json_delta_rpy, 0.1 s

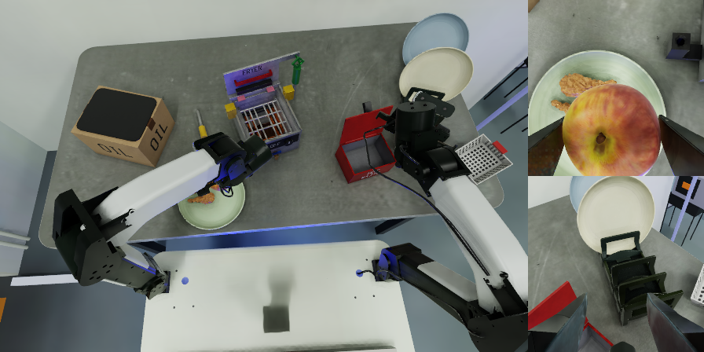R 319 -358 236, 70 -50 -50, -59 -81 -2, 46. L 246 127 132, 35 29 -89, 41 -90 -14, 70. Camera -38 14 801, 38 -1 -92, -5 -100 -2

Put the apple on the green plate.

{"right": {"position": {"x": 15.4, "y": 19.5, "z": 4.7}, "rotation": {"roll": 0.0, "pitch": -0.3, "yaw": 4.6}, "grip": 0.49}, "left": {"position": {"x": -10.5, "y": -2.0, "z": -13.6}, "rotation": {"roll": 0.0, "pitch": -0.1, "yaw": 0.7}, "grip": 0.34}}
